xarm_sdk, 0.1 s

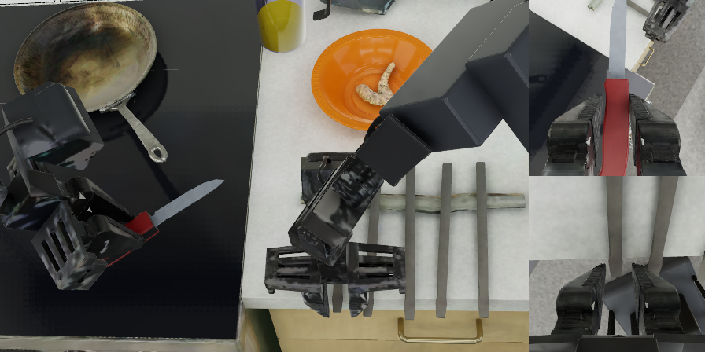R 328 -128 1, 1 -3 -100, -48 -88 2, 25. L 415 45 200, 4 -61 -79, -100 -8 2, 23. Camera -12 0 854, 54 -12 -84, -40 -91 -13
right.set_servo_cartesian([328.2, -127.6, 1.3, 178.7, -1.3, -28.6])
right.set_gripper_position(318)
left.set_servo_cartesian([415.3, 44.7, 200.1, 178.9, -37.3, -84.8])
left.set_gripper_position(302)

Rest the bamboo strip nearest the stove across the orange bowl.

right.set_servo_cartesian([339.4, -130.1, 3.1, 179.3, -1.6, -29.1])
right.set_gripper_position(305)
left.set_gripper_position(0)
